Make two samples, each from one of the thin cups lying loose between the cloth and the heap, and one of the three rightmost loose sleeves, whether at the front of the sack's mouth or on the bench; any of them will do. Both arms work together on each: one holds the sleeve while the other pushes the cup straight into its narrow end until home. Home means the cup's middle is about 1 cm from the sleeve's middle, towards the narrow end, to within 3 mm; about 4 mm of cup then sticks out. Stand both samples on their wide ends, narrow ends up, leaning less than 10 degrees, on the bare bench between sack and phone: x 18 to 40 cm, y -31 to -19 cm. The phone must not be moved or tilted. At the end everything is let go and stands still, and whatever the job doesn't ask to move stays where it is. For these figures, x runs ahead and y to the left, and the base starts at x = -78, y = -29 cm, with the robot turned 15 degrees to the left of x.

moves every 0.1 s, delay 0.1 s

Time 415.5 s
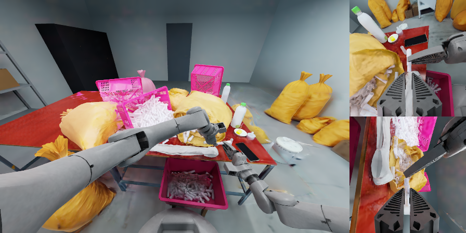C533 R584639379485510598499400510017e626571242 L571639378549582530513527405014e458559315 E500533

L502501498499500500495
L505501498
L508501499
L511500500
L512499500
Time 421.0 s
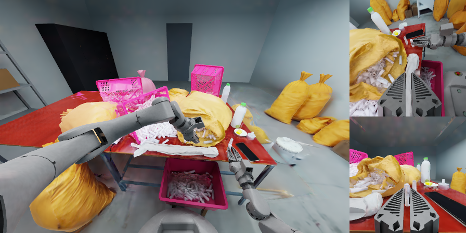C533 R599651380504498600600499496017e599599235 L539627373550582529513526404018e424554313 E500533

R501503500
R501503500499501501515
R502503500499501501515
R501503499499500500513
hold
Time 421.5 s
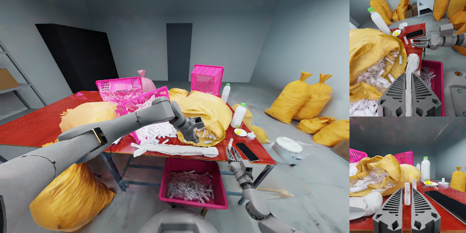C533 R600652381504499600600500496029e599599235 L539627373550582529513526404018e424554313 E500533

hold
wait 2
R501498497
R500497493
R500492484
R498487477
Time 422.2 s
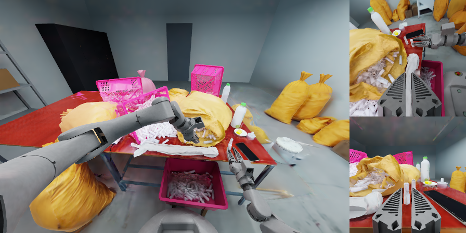C533 R600651378505499600600500495030e602597233 L539627373550582529513526404018e424554313 E500533

R498479470
R498473466
R498472469
R498474473
R498481482
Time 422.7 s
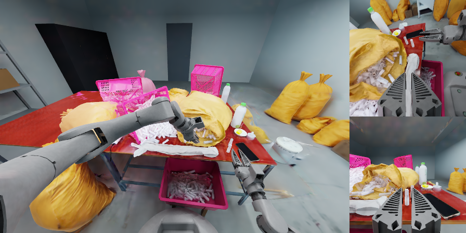C533 R599640366505499600600501495030e612588224 L539627373550582529513526404018e424554313 E500533

R498488488
R499493495e501496493
R499497499e498501495
R497502498
R497500500
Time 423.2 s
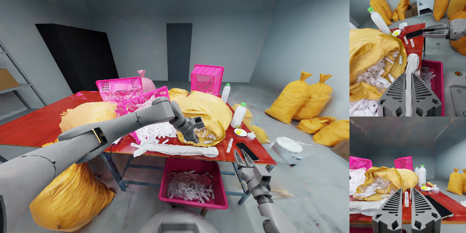C533 R599635361505499600600500495030e617582220 L539627373550582529513526404018e424554313 E500533

R498500500
hold
hold
hold
hold
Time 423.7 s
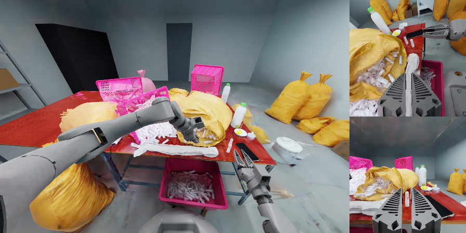C533 R599635360504499600600500496030e617582220 L539627373550582529513526404018e424554313 E500533

hold
hold
hold
hold
hold
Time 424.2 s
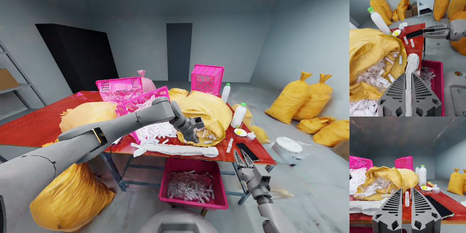C533 R599635360504499600600500496030e617582220 L539627373550582529513526404018e424554313 E500533

hold
hold
hold
hold
hold
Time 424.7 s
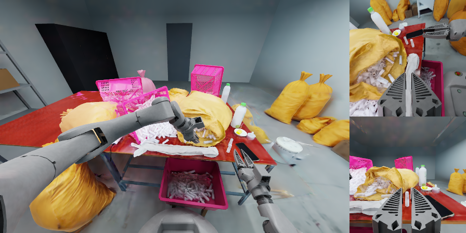C533 R599635360504499600600500496030e617582220 L539627373550582529513526404018e424554313 E500533

done
